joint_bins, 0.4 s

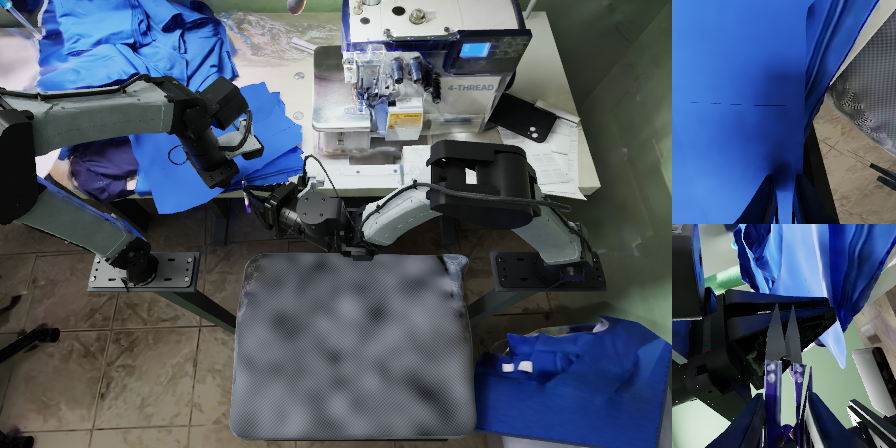R joints 84 134 70 56 25 111, 129 180 83, 51 85 -12, -32 6 -95, 22. L joints -40 85 49 -53 -1 14, 182 252 42, 2 0 -100, -80 -60 -2, 11. Camera -218 8 748, 39 1 -92, 0 -100 -1

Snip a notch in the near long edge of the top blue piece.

128 128 128 128 128 128 57 130 125 135 119 129 130 50
